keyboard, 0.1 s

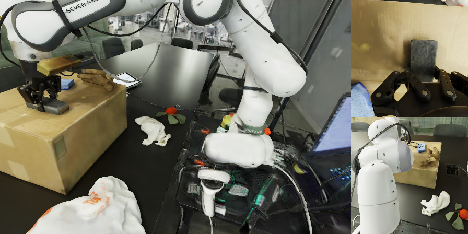R -404 349 529, -1 100 0, -20 0 -98, 51. Camera 629, 8 53 84, 99 -14 0

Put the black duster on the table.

> d12 r9 s1 x41
